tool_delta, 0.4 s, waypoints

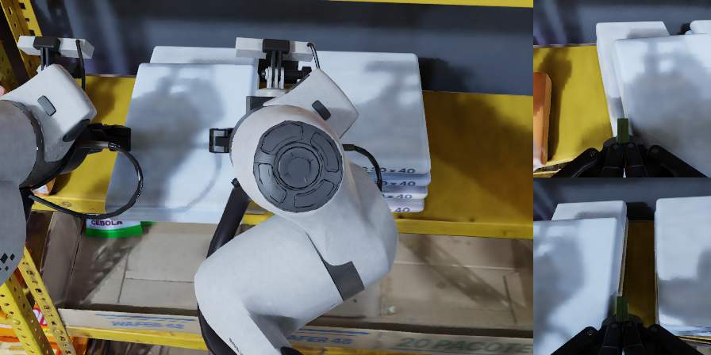R -20 613 605, -11 66 74, 99 10 6, 0. L -202 617 617, 29 64 71, 96 -16 -25, 0. Camera 1101, -1 75 66, 100 2 0

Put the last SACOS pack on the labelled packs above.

R555491569504496501501 L556489565504497499500
